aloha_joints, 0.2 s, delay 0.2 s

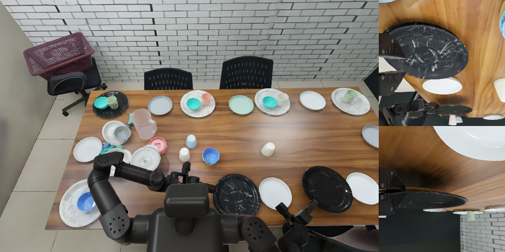R joints -106 -148 146 -119 12 32 -25, 163 -716 70, 59 -76 -28, 16 -22 96, 5. L joints -88 40 -117 -137 155 -8 17, 221 -148 145, -10 -83 -55, -7 -55 83, 22. Camera -89 -24 1273, 55 0 -84, -1 -100 -1
[-1.541, 0.691, -2.044, -2.390, 2.697, -0.142, 0.294, 0.20, -1.847, -2.580, 2.555, -2.071, 0.209, 0.564, -0.438, 0.05]

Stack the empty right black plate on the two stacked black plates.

[-1.541, 0.693, -2.047, -2.391, 2.697, -0.143, 0.296, 0.20, -1.847, -2.580, 2.550, -2.074, 0.211, 0.565, -0.444, 0.00]
